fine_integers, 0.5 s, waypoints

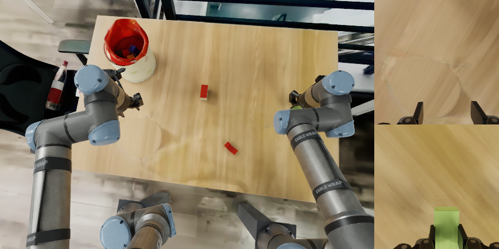R 562 -339 69, 0 0 -100, -64 -77 0, 29. L 441 325 221, -1 0 -100, 51 -86 0, 61. Camera 266 29 1027, 18 9 -98, 13 -99 -7
56207,-33857,6872,-29545,10589,-38,2947,44059,32546,22051,-30265,-8326,106,6056

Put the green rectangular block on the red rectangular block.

62124,-9151,8595,-31165,3849,14,12,44062,32537,22050,-30261,-8350,102,6010
